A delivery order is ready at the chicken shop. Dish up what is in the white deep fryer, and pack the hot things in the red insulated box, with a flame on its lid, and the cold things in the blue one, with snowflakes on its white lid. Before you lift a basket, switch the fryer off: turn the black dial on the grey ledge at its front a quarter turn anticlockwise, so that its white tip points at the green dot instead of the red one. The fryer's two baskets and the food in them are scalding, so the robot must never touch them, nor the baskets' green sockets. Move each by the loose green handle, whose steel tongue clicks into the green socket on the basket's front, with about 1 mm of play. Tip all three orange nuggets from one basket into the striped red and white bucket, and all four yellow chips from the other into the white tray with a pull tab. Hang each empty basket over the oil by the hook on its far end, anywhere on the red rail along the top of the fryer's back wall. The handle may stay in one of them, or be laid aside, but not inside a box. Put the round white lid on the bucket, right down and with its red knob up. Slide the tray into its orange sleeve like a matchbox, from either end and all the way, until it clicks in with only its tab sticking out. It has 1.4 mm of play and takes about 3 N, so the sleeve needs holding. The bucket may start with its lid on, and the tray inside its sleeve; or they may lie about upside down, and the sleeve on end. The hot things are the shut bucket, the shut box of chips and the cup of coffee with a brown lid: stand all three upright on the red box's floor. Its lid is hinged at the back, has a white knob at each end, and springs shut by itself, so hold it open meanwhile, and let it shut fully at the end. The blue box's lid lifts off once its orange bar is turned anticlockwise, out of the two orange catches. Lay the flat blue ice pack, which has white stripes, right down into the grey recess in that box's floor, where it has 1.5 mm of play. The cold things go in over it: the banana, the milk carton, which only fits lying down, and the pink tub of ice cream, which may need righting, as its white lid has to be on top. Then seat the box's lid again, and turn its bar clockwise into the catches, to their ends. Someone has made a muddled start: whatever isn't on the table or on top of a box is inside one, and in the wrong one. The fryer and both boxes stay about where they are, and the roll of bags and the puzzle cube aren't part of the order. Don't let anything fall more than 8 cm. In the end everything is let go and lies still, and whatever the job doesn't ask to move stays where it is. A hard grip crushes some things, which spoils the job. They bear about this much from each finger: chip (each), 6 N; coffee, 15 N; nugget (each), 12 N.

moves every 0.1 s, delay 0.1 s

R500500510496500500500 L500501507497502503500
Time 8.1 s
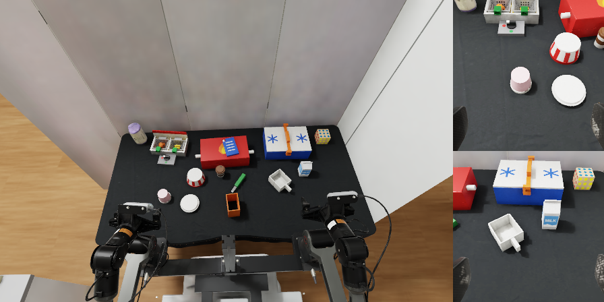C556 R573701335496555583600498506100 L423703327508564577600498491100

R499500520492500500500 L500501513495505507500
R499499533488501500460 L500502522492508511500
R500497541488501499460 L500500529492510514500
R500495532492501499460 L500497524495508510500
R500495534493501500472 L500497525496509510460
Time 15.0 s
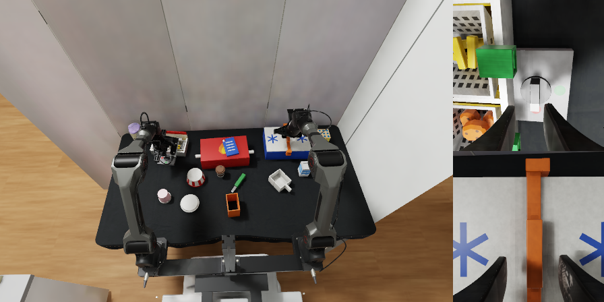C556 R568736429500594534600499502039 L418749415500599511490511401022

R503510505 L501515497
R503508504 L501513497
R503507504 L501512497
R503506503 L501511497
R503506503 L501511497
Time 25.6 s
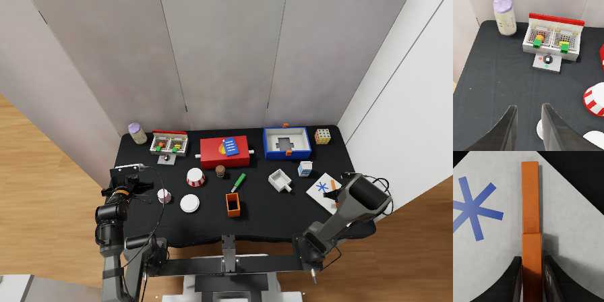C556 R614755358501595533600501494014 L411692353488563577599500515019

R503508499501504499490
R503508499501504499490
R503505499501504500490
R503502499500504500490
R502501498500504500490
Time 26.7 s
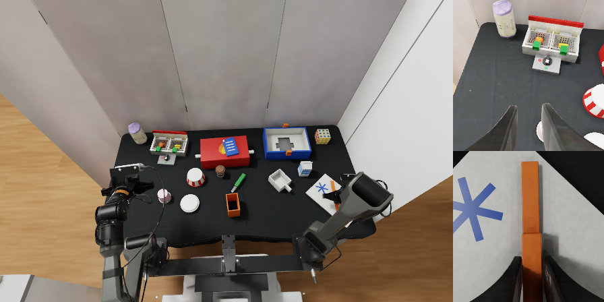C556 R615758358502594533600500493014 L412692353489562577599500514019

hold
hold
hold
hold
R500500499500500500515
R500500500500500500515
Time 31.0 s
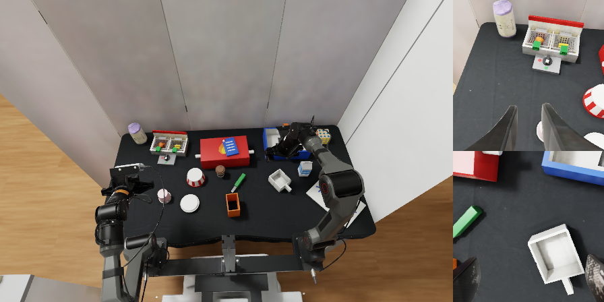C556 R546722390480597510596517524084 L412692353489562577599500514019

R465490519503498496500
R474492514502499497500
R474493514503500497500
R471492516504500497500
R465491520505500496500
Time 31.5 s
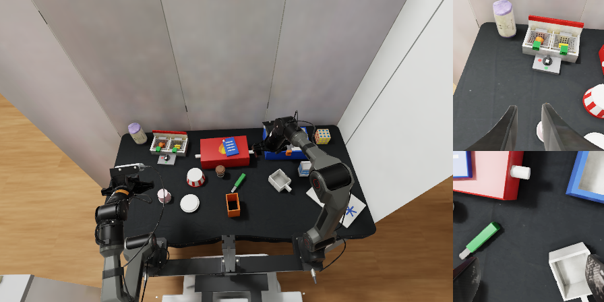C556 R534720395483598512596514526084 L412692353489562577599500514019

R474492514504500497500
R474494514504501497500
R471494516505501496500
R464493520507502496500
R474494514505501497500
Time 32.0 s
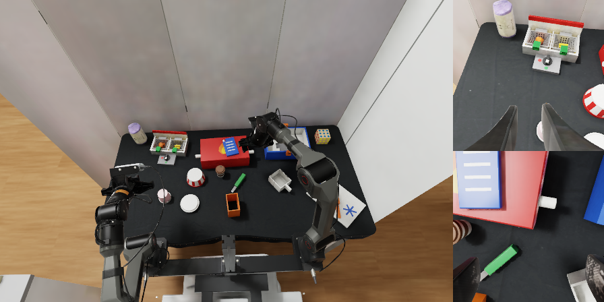C556 R521719402486597518596509527084 L412692353489562577599500514019

R474497514506501497500
R473498516507502497500
R471499518508502497500
R474498516507502498500
R480500515506502499500
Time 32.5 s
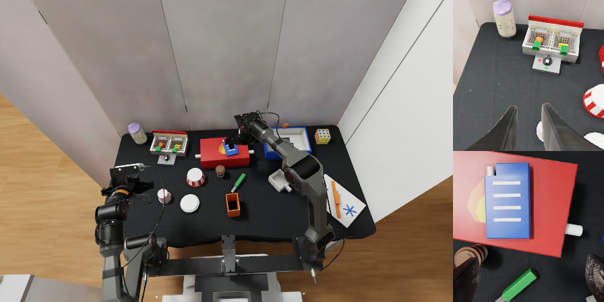C556 R508721407490596525597503526084 L412692353489562577599500514019

R485501513505502499500
R488502512505501499500
R490501510505501499500
R491499510505500500500
R491497510505500501500
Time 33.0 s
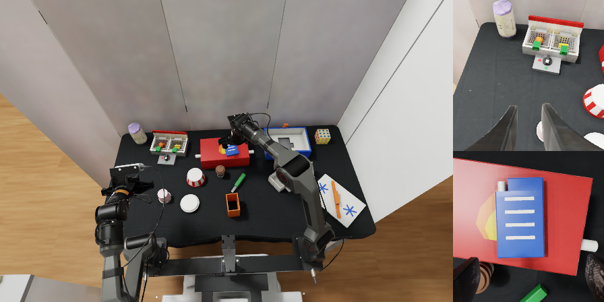C556 R503724410492596528597501524084 L412692353489562577599500514019

R491497510505500501500
R491497509505501500500
R491497508504501500500
R493495507504500500500
R496494505503500500500
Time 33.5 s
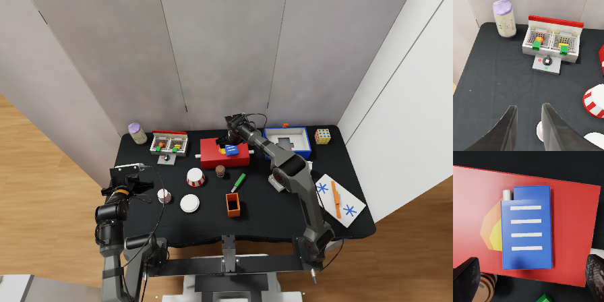C556 R500726412493595531597500524084 L412692353489562577599500514019

R498493504503500500500
R498493504503500501500
R498493504503500501500
R498493504503500500500
R498493503
R498494502
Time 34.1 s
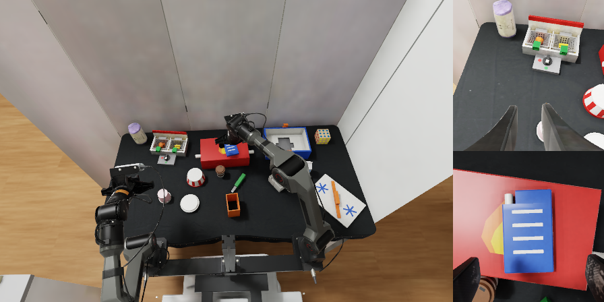C556 R500726413493594532597500524084 L412692353489562577599500514019

R499497501
hold
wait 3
R498513504500499500500
R496525509
R496536513
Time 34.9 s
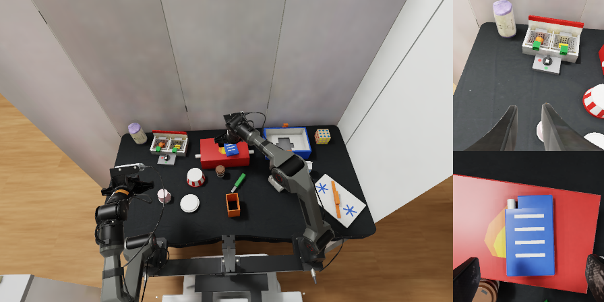C556 R499726414492594534597500524084 L412692353489562577599500514019

R497542515
R499537513
R501531511
R502518508
R503509506
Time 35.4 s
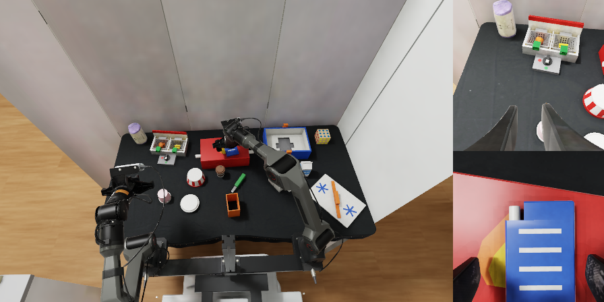C556 R496739417492594533597499526084 L412692353489562577599500514019

R503504504
R503502504
R503502504
R503502504
R503502503
R502501502
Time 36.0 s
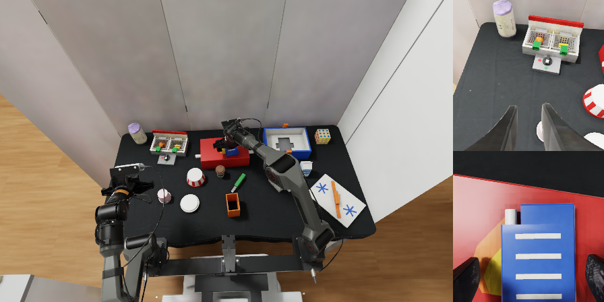C556 R497741418492594533597499525084 L412692353489562577599500514019

R501500500500499501460
R500501500500499500460
R500501499500499500460
R500501498499499500460
R500501498499499500460
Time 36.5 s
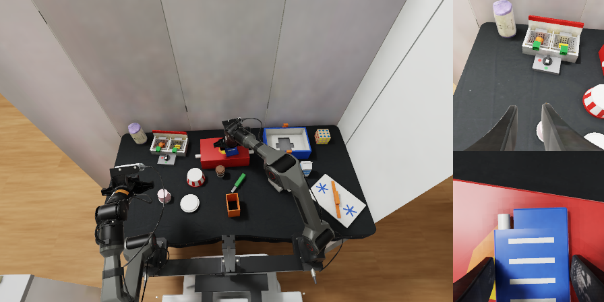C556 R497741419492594534597500525060 L412692353489562577599500514019

R500501498499500500460
R502488498
R503475498
R520466501498502500490
R537459506498504500490
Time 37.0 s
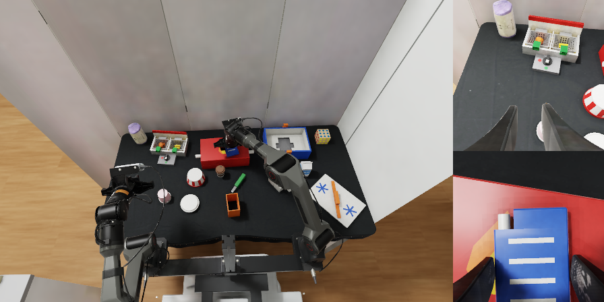C556 R498738418492595531597499525060 L412692353489562577599500514019

R546465509499505500490
R548475510499505500490
R545483507498504499490
R528490502498502499490
R528493501498502500490
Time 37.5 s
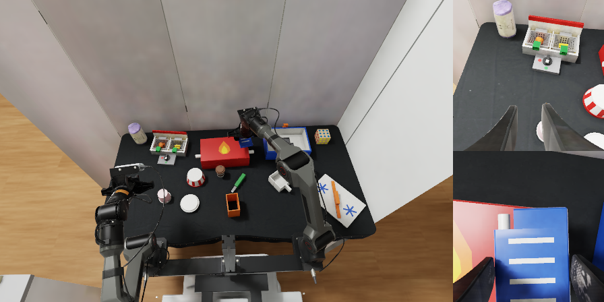C556 R516729423495595531598499519060 L412692353489562577599500514019

R533494502499503500490
R537494503499503500490
R529493505500503500490
R530494507502503501490
R532495506502503501490
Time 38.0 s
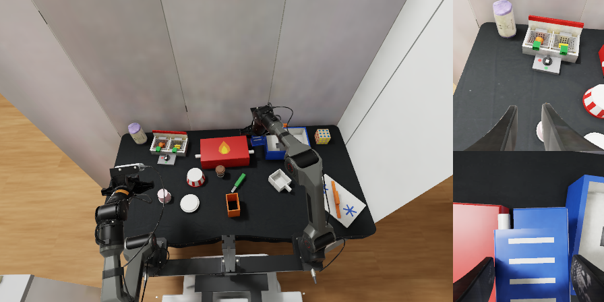C556 R531729425498596528599498514060 L412692353489562577599500514019

R537496506502504501490
R528495506502503501490
R529496506502503501490
R532498506503503501490
R537499507503503501490
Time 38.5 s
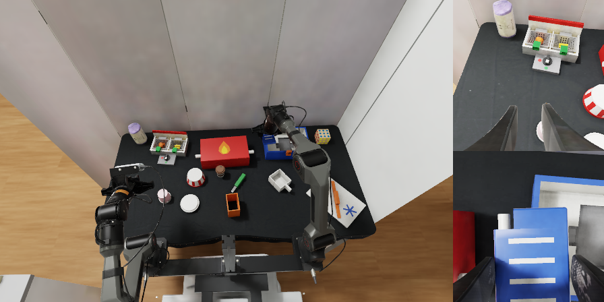C556 R543730427499596528599498510060 L412692353489562577599500514019

R527498506503503501490
R528500506503503500490
R531503506504503500490
R536505507505503501490
R527502506504503501490
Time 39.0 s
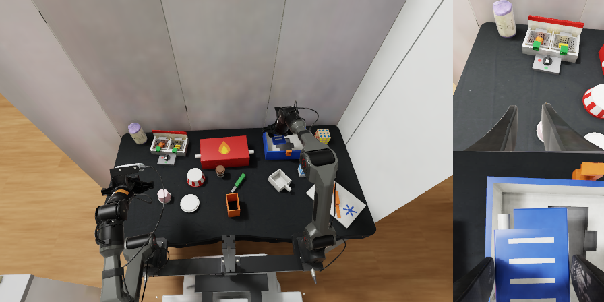C556 R558734429500595530600499505060 L412692353489562577599500514019

R525507506504503501490
R525513506504503500490
R519512505504502500490
R512516504502502502490
R505521502500501505490
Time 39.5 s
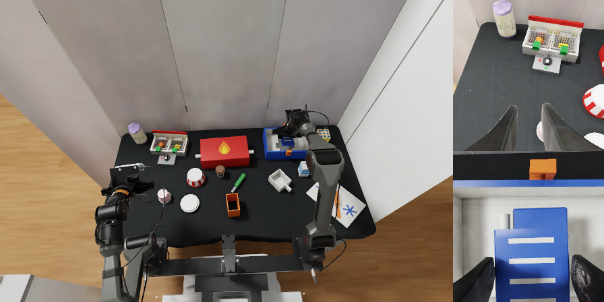C556 R568739430501594533600499501060 L412692353489562577599500514019

R500517501499500504490
R498517500498500505490
R498516500498500505490
R499516501499500504490
R499511501500501503490
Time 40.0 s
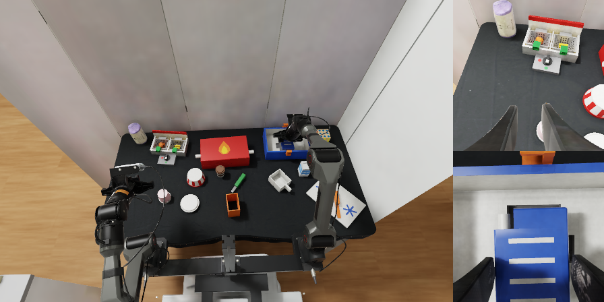C556 R568746429495595530600504501060 L412692353489562577599500514019

R499509501500500503490
R499508501500500503490
R499508501
R499508501499501502490
R499508501499501503490
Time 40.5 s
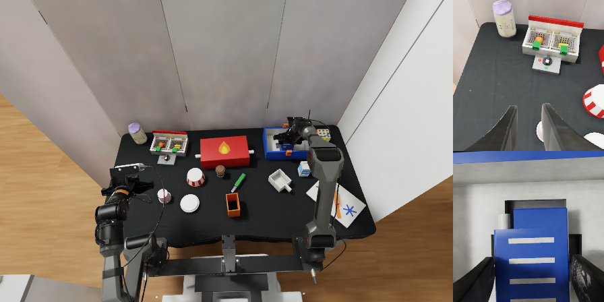C556 R568751429492596528600508501060 L412692353489562577599500514019

R499508501499500503490
R499505502
R499502502
R499499503
R499498503
